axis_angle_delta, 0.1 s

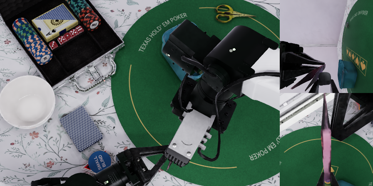R 206 -127 150, -15 14 -98, 48 87 5, 9. L 156 -80 135, 50 -87 0, 0 1 -100, 17. Camera -16 6 879, 36 -5 -93, -1 -100 5

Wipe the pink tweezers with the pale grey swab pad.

right position: 2.0 -1.6 -0.6; rotation: -0.27 0.00 -0.96 3.7; gripper: 0.5
left position: 0.0 0.0 0.1; rotation: -0.83 -0.05 -0.55 0.6; gripper: 1.5
